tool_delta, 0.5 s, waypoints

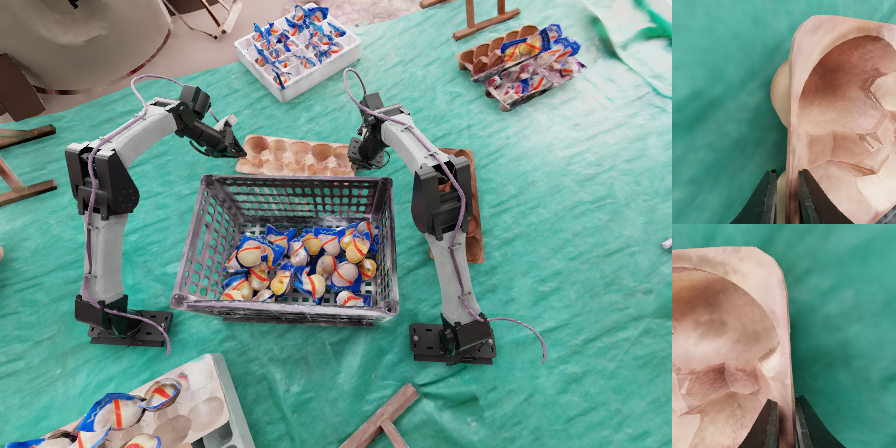R 41 745 501, -35 93 9, 92 36 -15, 8. L -316 744 551, 57 82 6, 82 -56 -11, 10. Camera 788, -2 92 38, 100 2 0

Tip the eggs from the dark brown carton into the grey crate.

R501499500500501499515 L497500500500499500513
